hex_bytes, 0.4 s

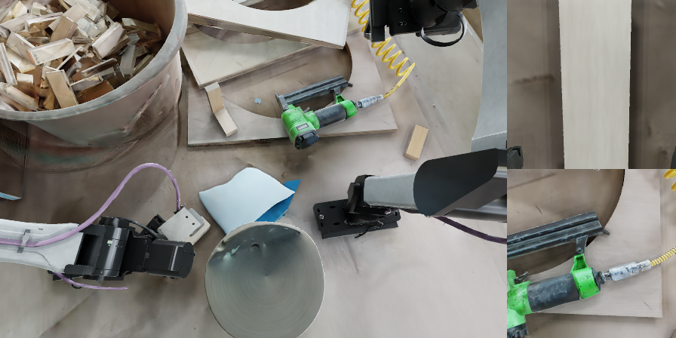R 255 382 417, -5 88 48, 99 -1 12, 90. L -173 652 66, 20 96 21, 72 0 -69, 68. Camera 697, 0 94 35, 100 0 0

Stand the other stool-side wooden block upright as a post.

8008008008008008000007917CE8BA82F7D18183BA
